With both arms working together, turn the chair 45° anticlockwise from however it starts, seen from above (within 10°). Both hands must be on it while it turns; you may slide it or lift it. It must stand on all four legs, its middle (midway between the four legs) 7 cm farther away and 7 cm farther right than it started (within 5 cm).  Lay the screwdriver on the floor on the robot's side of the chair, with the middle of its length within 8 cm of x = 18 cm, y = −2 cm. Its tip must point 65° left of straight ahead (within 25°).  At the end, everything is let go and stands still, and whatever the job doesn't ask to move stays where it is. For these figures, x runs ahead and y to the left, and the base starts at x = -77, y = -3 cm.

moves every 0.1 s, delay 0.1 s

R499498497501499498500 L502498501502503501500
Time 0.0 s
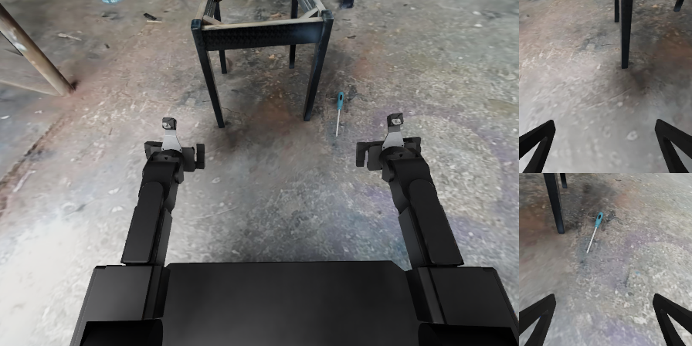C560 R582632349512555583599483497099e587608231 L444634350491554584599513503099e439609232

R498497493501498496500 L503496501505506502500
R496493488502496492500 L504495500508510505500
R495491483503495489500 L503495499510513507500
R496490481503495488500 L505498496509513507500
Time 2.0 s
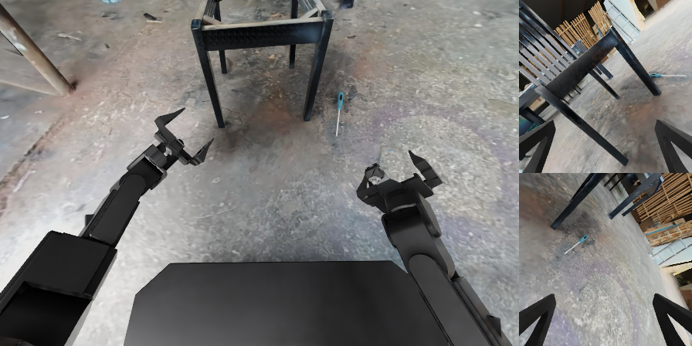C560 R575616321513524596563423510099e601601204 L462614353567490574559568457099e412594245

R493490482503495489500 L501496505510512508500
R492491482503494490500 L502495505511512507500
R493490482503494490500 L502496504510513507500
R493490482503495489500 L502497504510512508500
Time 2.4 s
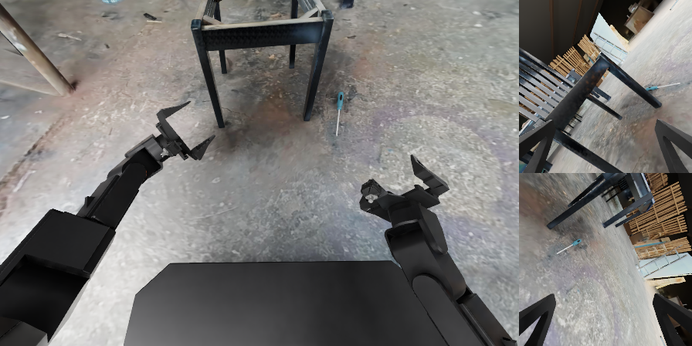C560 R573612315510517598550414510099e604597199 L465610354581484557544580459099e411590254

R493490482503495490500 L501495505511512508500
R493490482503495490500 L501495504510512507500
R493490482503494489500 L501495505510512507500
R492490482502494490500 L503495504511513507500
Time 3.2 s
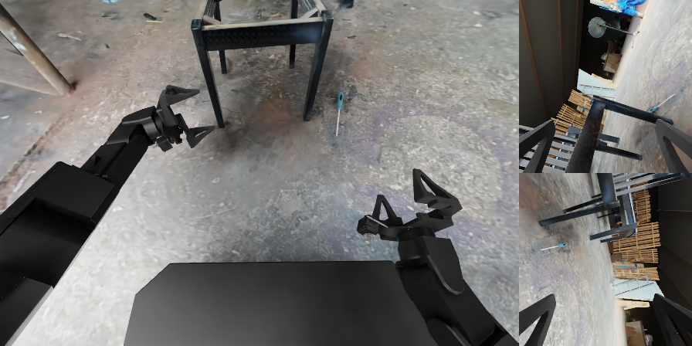C560 R569606302501505600521402505099e611590191 L470603354598488517515597480099e414580272

R493489484503494491500 L506495505509512506500
R495493488502497494500 L504498505505507504500e504483521
R496494490501497495500 L503499504504505503500e503484517
R495494490501497495500 L502502499504507505500
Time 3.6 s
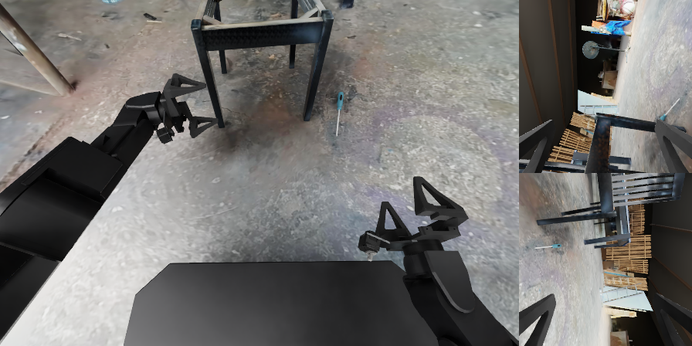C560 R568603297497502600511401503099e614586188 L473601355600492502509599490099e417574281

R496494490501497495500 L500499502505505504500
R496495491501497495500 L502497503505506504500
R497496493501498496500 L501500501502505504500e501471522
R497496493501498497500 L494506501502505509500
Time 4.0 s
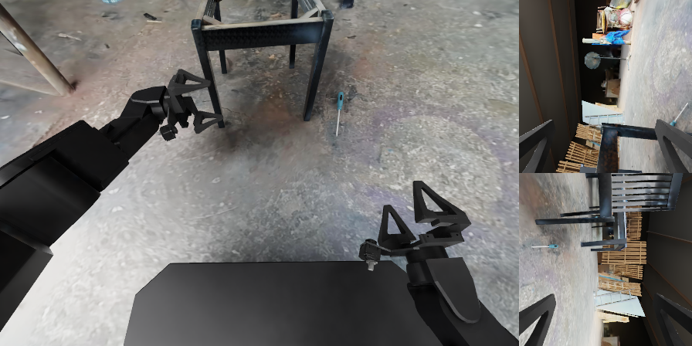C560 R567601295494501600504400501099e616584187 L477599356600494493506600496099e418567288

R496488492501498496500 L491496501504503505500
R497497493501498497500 L493506500502504507500
R497493495 L495496502502502503500
R499504497 L496506500e503493509
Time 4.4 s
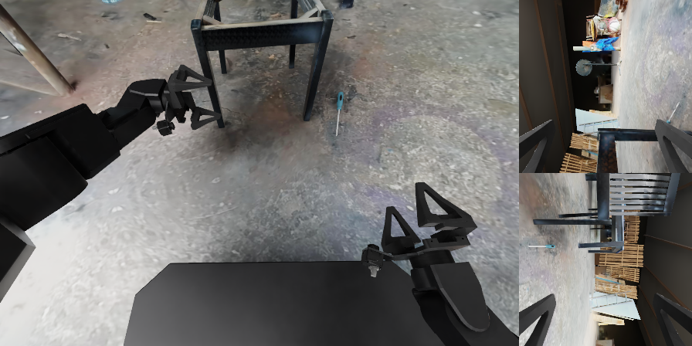C560 R566599293492499600502400500099e617582186 L475598356600499490501600500099e419560293

R499506497 L498508498
R500507498 L496509499500502504500
R500507498 L495502502
R500506498 L496501502e497502499
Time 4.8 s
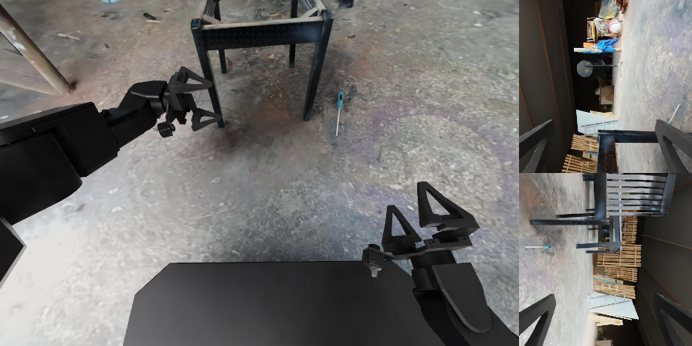C560 R566598293492498600502400498099e617582186 L476599355599498489502600500099e420558295

R500506498 L495500502e495504497
R499506497 L495499502
R499505498 L497504499
R499504498 L497506498e497505498
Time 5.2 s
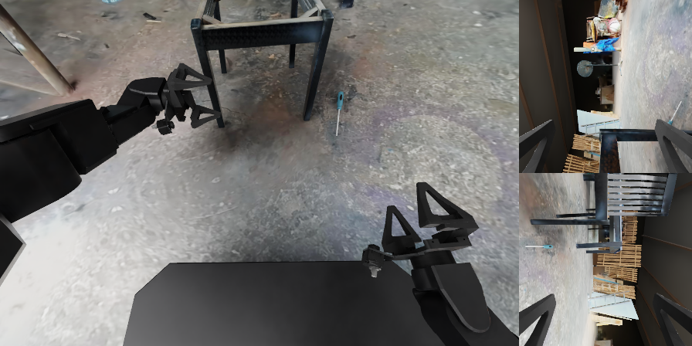C560 R566598293492499600501400499099e617582186 L475598356599498489502600500099e420558295

R500504498 L496503500e496505497
R499504498 L496500502
R500504498 L497503499
R500504498 L497507498e497505497
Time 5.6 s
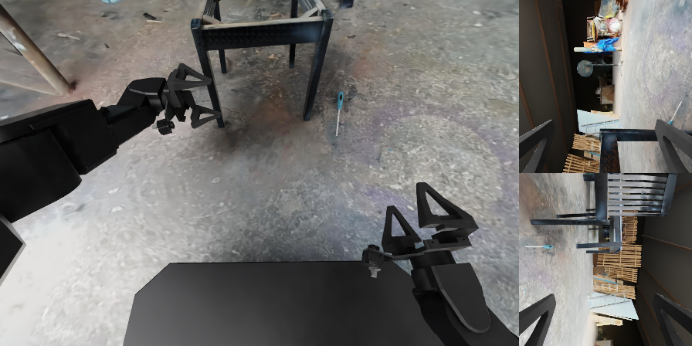C560 R566598293492499600501400499099e617582186 L476599355599498489502600500099e420558295

R500504498 L497502501e496505497
R499504498 L496500502
R500504498 L496504499
R499503498 L496507498e496505497
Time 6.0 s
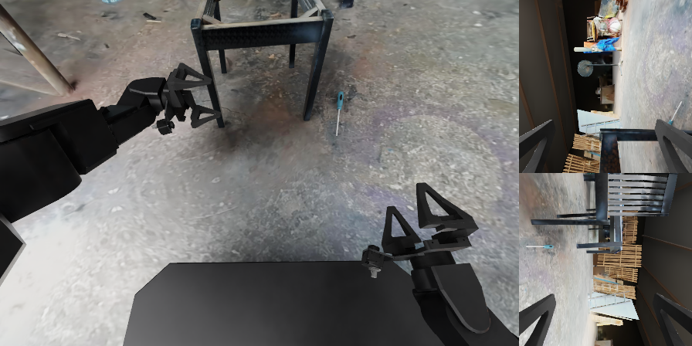C560 R566598293492499600501400499099e617582186 L475598356599498490502600500099e420558295

R499503499 L496502501e496505497
R499503499 L496500502
R499503499 L496504499
R499503499 L496507498e497505498
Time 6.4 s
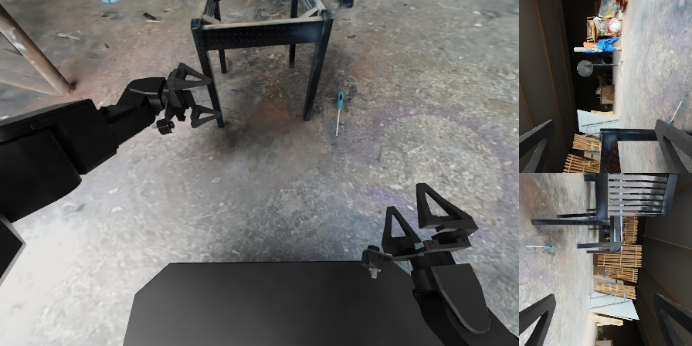C560 R566598293492499600501400499099e617582186 L475598356599498490502600500099e420558295

R500503499 L496503501e496505497
L496500502
L496503500
L497503498
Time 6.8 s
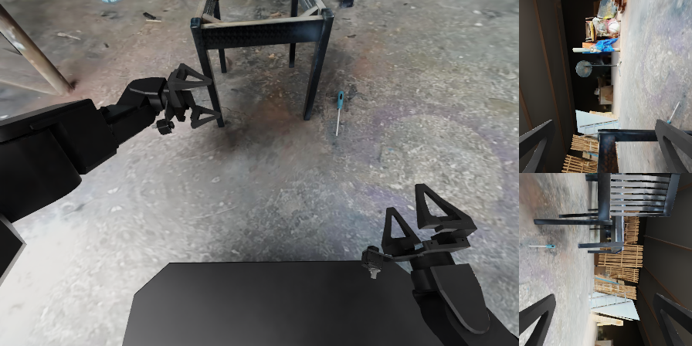C560 R566599293492500600501400500099e617582186 L475598356599498489502600500099e420558295

L497502499
L496500501
L496500501e496502497
L496499501e496502497
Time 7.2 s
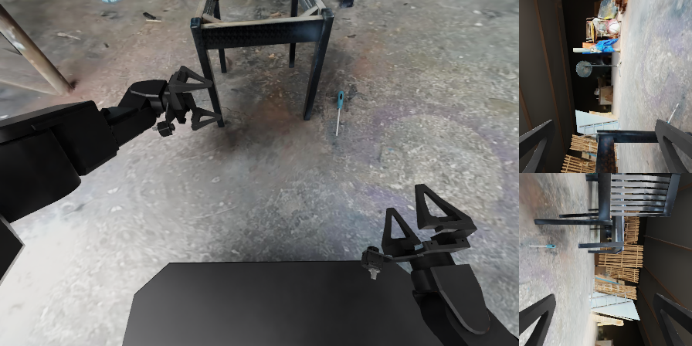C560 R566599293492500600501400500099e617582186 L475599355599500489500600500099e420558295

L496498501 B505501501
L496501500 B510501502
L496504499 B514502503
L496503499 B518503503
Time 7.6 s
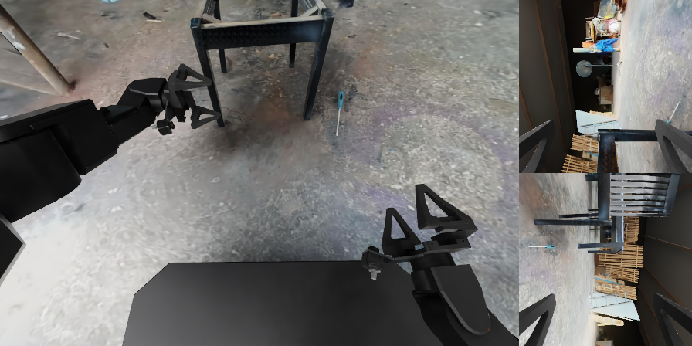C560 R564597292492500600501400500099e615580185 L474596356599499489501600500099e418556296

L496501500 B520504504
L497498501 B521504504
L496498502 B521504504
L496498502 B521504504
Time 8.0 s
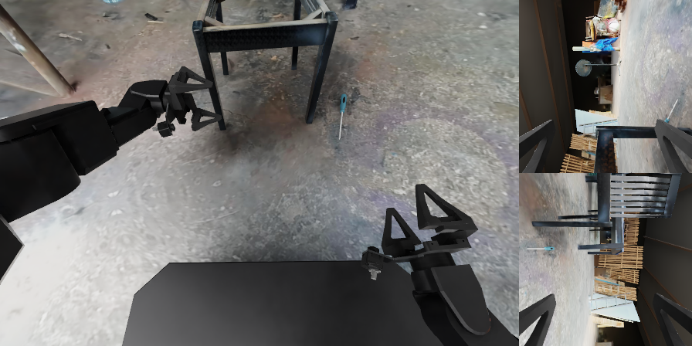C559 R561595296492500600501400500099e613578189 L471595359599498489501600499099e416554299

L496499501 B520504504
L496499501e496501498 B520504504
L496498502 B520505504
L496499501 B520505504
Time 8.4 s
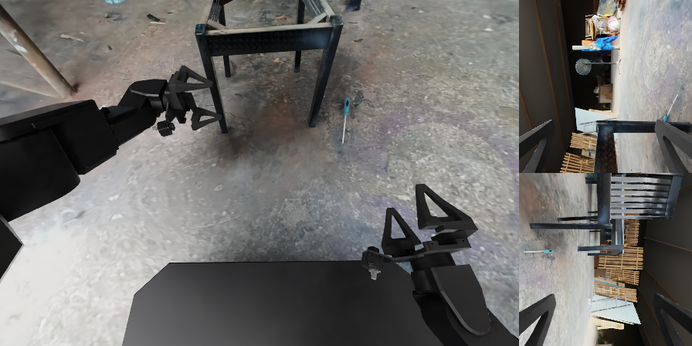C560 R562597293493500600501400500099e612580186 L472597357599499488501600500099e416555297

L496501500 B521505504
L496501500 B521504504
L496501500 B521504504
L496501500 B521504504
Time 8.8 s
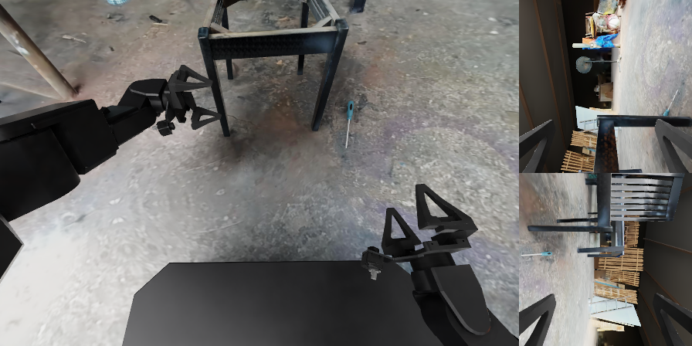C560 R563598294491500600501400500099e615581187 L472598356599499490501600500099e417556296

L496500501 B521504504
L496499501 B520504504
L496498501e496502497 B520504504
L496498502e496502497 B520504504
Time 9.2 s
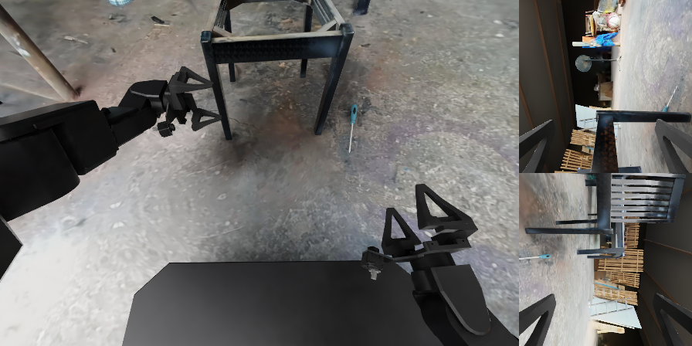C560 R562600292492500600501400500099e613583185 L472599356599500488500600500099e416558296

L495499502 B520504504
L496502500 B521504504
L497504498 B521504505
L497503499 B521505505
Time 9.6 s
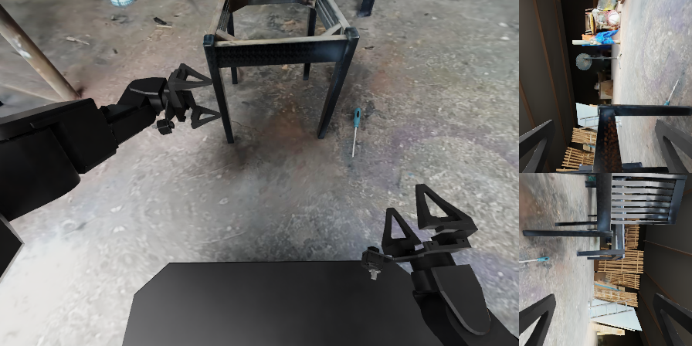C560 R559598290492500600501400500099e610581183 L469597354599499489501600500099e413556294

L496502499 B521505504
L497501499 B521505504
L496500500 B520504504
L496500501 B520504504
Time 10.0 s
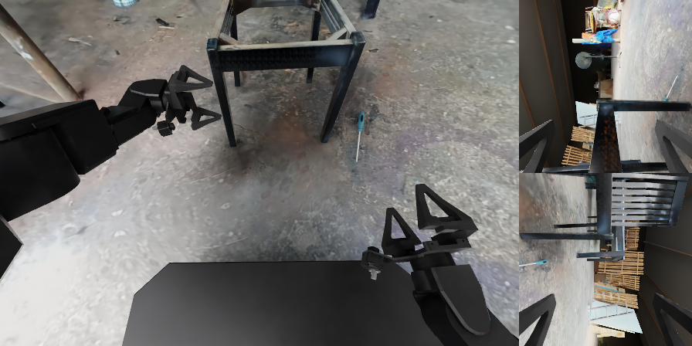C560 R559598292492500600501400500099e610581185 L469598356599499488501600500099e414556296

L495500501 B520504504
L496499501e496502497 B521504504
L496499501e496502497 B521504504
L496499502 B521504504
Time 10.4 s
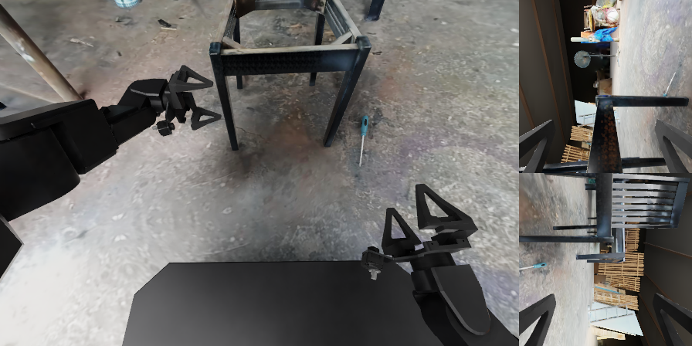C560 R559598292492500600501400500099e611581185 L469597355599500489500600501099e414556295

L496502500 B521504504
L496503498 B521504504
L497503498 B520504504
L496502500 B520504504
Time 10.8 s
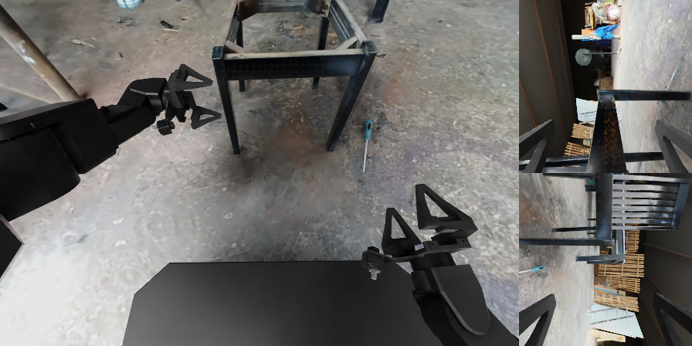C560 R565600294491500600501400500099e617583188 L474599357599499489501600500099e419558297

L496502500 B520504504
L496502500 B520504504
L496500501 B521505504
L496499501e496502497 B521505504
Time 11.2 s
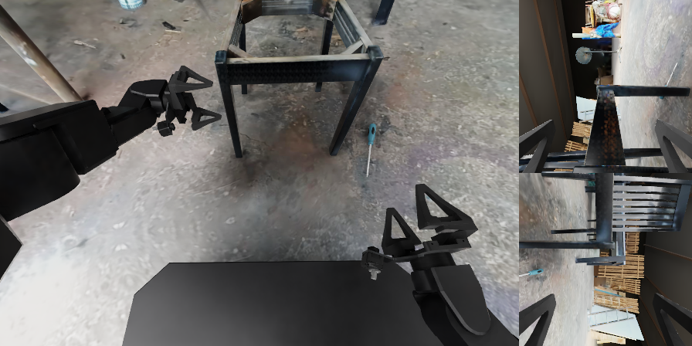C560 R562596291492500600501400500099e613579185 L472596355599498489501600499099e416554295

L496498502e496502497 B521505505
L496498502 B521504505
L496502499 B521504504
L496503498 B521504504
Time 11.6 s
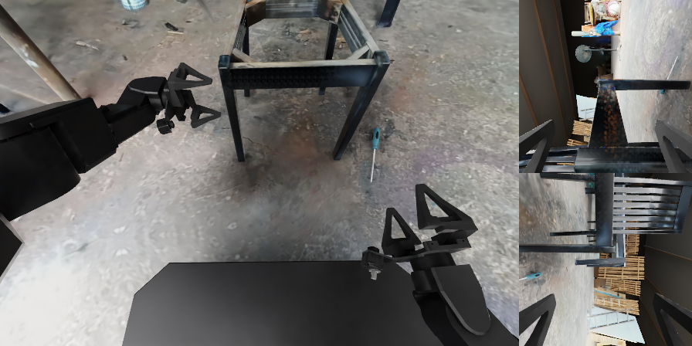C560 R565598295492500600501400500099e616581188 L475597359599499489501600500099e419556298

L496504498 B520504504
L496503499 B520504504
L496503499 B520504504
L496501500 B520504504
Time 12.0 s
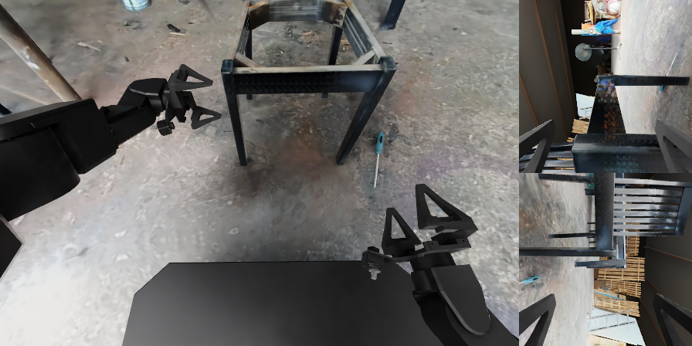C559 R560595295492500600501400500099e611578188 L469594359599499489501600500099e414553299

L496501500 B521504504
L496500500 B521504504
L496500501 B521504504
L496500501 B521504504
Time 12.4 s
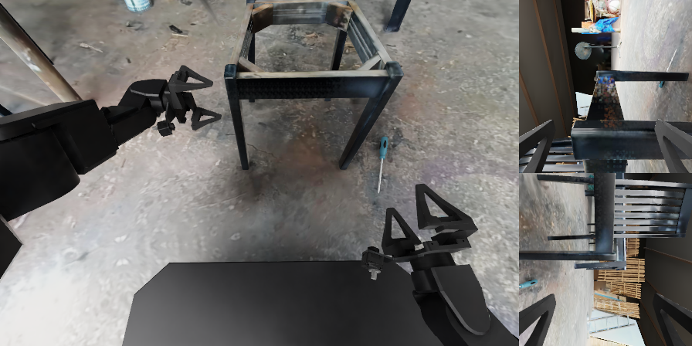C560 R558598296491500600501400500099e610581190 L467597358599499490501600500099e412556298

L496500501e496502497 B521504504
L496499501e496502497 B521504504
L496498502e496502497 B520504504
L496499501 B520504504
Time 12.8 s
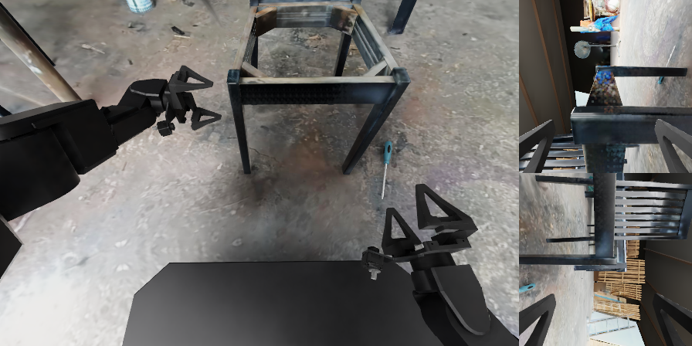C560 R561597293491500600501400500099e614580186 L470596356599500490501600501099e416555295

L496502499 B520504504
L496502499 B520504504
L496504499 B521505505
L496504499 B521505505
